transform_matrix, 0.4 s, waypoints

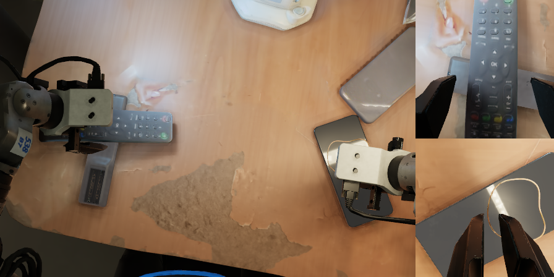R 201 -244 39, 6 36 -93, 99 -17 0, 13. L 279 146 54, -1 -52 -85, -100 1 1, 69. Camera 150 0 861, 13 -2 -99, -1 -100 2
right matrix: 0.159 0.985 0.063 0.201 0.918 -0.171 0.359 -0.244 0.364 0.001 -0.931 0.039; gripper: 0.013
left matrix: -0.004 -1.000 -0.014 0.279 -0.855 0.011 -0.519 0.146 0.519 0.009 -0.855 0.054; gripper: 0.069

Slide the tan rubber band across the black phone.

right matrix: 0.154 0.986 0.055 0.199 0.916 -0.164 0.365 -0.243 0.369 -0.006 -0.929 0.020
left matrix: -0.023 -1.000 -0.019 0.278 -0.905 0.029 -0.424 0.144 0.425 0.008 -0.905 0.028
